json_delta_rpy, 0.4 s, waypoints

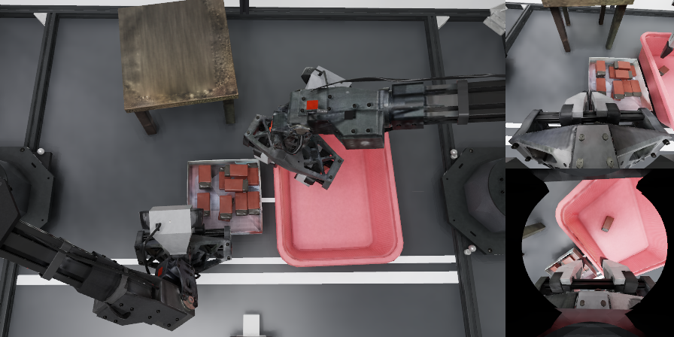R 39 -65 103, -4 0 -100, -51 -86 2, 35. L -31 110 54, 75 3 -66, 5 -100 0, 2. Camera -172 0 795, 29 -1 -96, 0 -100 1

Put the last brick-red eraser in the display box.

{"right": {"position": {"x": 25.5, "y": -60.6, "z": -7.7}, "rotation": {"roll": 0.0, "pitch": -2.0, "yaw": -17.2}}, "left": {"position": {"x": -0.1, "y": -0.1, "z": -0.1}, "grip": 0.00}}
